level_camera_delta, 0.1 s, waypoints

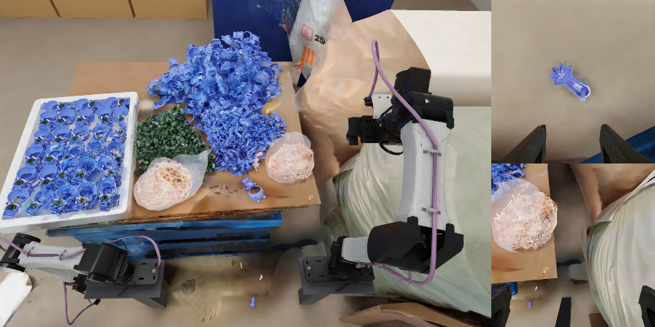R 337 575 473, 0 88 47, 100 0 1, 90. L -503 1280 234, 13 98 13, -71 0 70, 38. Camera 1335, 2 83 55, 100 -3 0

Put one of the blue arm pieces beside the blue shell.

R500500500 L487506499500509500499
